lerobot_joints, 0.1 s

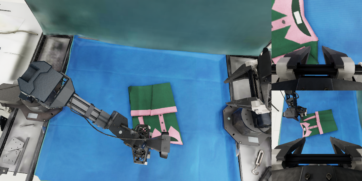R joints 5 -56 36 -3 65 3, -1 -254 328, 0 69 -72, 100 1 1, 68. L joints -19 32 2 10 38 -26, -156 -34 25, 0 -34 -94, -100 2 -1, 31. Camera -258 20 852, 40 3 -92, 11 -99 2
{"right_j1.pos": 4.7, "right_j2.pos": -55.6, "right_j3.pos": 36.2, "right_j4.pos": -3.1, "right_j5.pos": 65.3, "right_j6.pos": 3.3, "right_grip.pos": 100, "left_j1.pos": -19.5, "left_j2.pos": 31.7, "left_j3.pos": 1.5, "left_j4.pos": 10.2, "left_j5.pos": 38.2, "left_j6.pos": -25.6, "left_grip.pos": 46}

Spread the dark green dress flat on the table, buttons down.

{"right_j1.pos": 4.7, "right_j2.pos": -55.6, "right_j3.pos": 36.2, "right_j4.pos": -3.1, "right_j5.pos": 65.3, "right_j6.pos": 3.3, "right_grip.pos": 100, "left_j1.pos": -19.5, "left_j2.pos": 32.1, "left_j3.pos": 1.7, "left_j4.pos": 10.5, "left_j5.pos": 37.8, "left_j6.pos": -25.7, "left_grip.pos": 45}
